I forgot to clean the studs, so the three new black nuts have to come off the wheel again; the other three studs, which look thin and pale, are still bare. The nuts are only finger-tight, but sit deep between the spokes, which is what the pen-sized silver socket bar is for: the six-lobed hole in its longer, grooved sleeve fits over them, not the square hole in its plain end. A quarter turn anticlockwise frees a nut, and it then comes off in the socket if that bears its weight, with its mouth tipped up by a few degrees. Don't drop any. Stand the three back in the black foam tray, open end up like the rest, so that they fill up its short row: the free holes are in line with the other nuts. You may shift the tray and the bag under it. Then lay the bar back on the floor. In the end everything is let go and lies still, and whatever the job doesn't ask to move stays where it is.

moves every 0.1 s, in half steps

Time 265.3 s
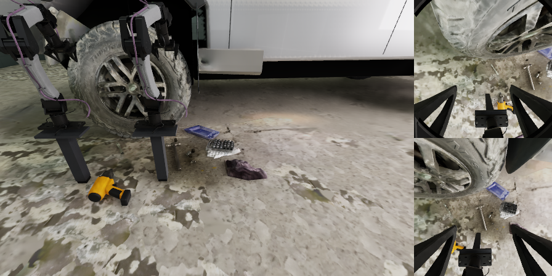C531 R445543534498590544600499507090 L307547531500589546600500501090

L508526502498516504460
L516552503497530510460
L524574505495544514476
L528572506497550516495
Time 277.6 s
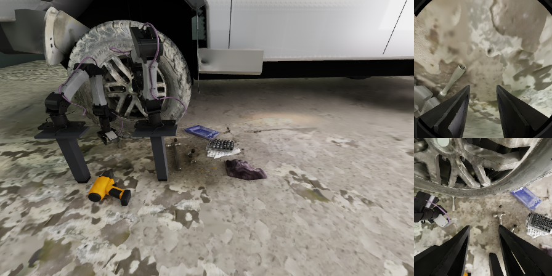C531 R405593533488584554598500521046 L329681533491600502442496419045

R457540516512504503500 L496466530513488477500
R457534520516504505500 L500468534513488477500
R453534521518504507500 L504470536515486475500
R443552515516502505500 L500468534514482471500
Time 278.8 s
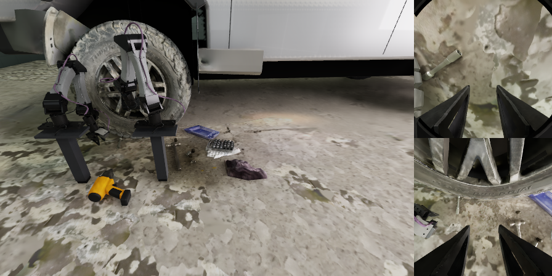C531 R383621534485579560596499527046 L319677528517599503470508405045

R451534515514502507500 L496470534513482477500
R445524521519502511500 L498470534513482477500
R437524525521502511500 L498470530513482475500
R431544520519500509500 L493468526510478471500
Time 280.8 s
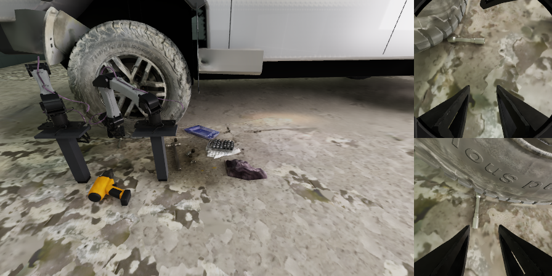C531 R345670540475568569594500534046 L300671525552580530539509408045

R480560505 L494476506504474468500
R494544498 L500478508505482474500
R502540496502504494500 L504480508505486476500
R502538496502504494500 L507480510505486478500
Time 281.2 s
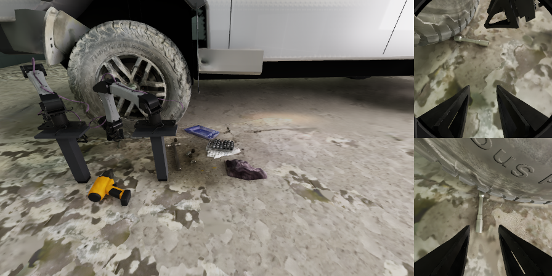C531 R341675541474567570594501534046 L298670524556575535547506412045

R500540496502502494500 L502482508503486478500
R506540492500502492500 L500482508503486480500
R510536491500502492500 L503482510505488482500
R508534492500502494500 L505482510505488484500
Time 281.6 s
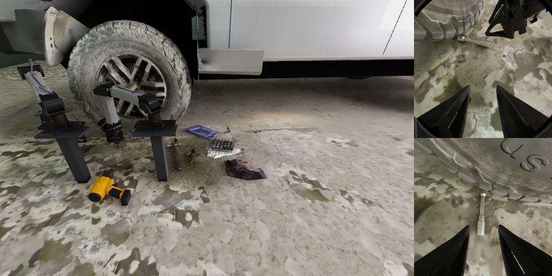C531 R339679542474567570594501534046 L297670523557572538552503415045

R506532492500502494500 L505482510505490484500
R506532492500502494500 L505484510503490484500
R508530492500502494500 L503484510503490484500
R509526489500502494500 L505486512503492486500
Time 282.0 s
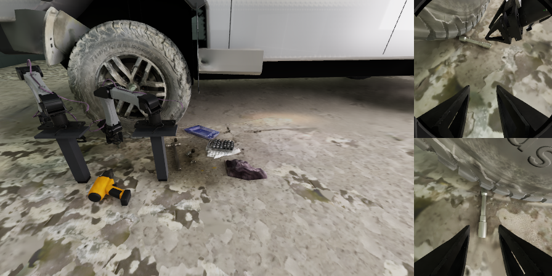C531 R338682543474566570594501534046 L296669523558571540556501417045

R513522487500502494500 L507486512505494488500
R513518487500502494500 L507486512505496490500
R511516489502502494500 L507486512505496490500
R511516489502502494500 L507486512505496490500
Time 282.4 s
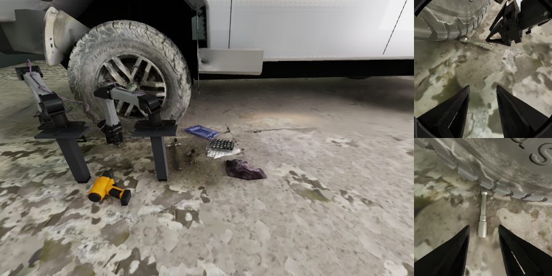C531 R338682543474567570594501534046 L296669523559570541556501417045

R511516489502502494500 L505488510504496492500
R513514489500502494500 L504492508502498494500
R512510495 L502494504
R506502500 L500498502
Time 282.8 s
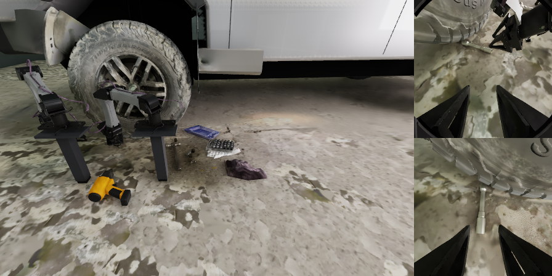C531 R339684541476567570594499534046 L297668524561567543558500418045

hold
hold
hold
hold
R496516506500504500495
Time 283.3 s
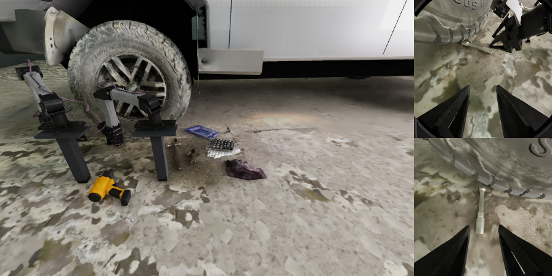C531 R339684541477567570594498533045 L297667524561566543558499418045

R491530513500508502495
R487544517500510502500
R493546516500512500500
R499532512498510498500
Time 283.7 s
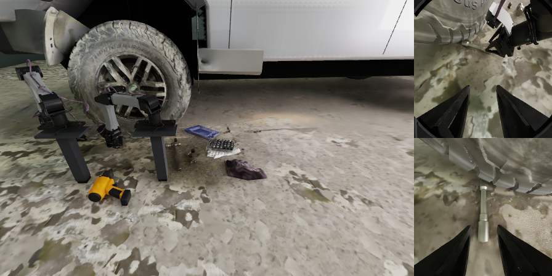C531 R337691544479566572596500529042 L297667525561566543558500418045

R500526508498508498500
R500522508498506498500
R498518508
R504520504
